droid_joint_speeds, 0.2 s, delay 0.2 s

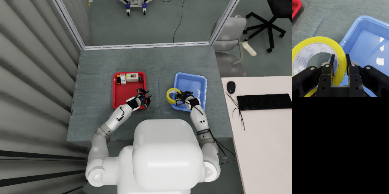R joints -19 -18 17 -80 62 -5 47, 495 -235 107, 66 22 -72, 31 -95 -1, 23. L joints -32 12 -46 -83 -81 -20 -41, 473 -9 149, 57 -52 -63, 82 44 38, 33. Camera 25 33 1234, 37 -2 -93, -3 -100 1

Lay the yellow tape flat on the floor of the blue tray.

[0.05, -0.20, -0.23, 0.30, -0.12, -0.06, -0.17, 1.00, -0.15, 0.08, -0.43, -0.08, -0.58, -0.15, 0.36, 0.64]
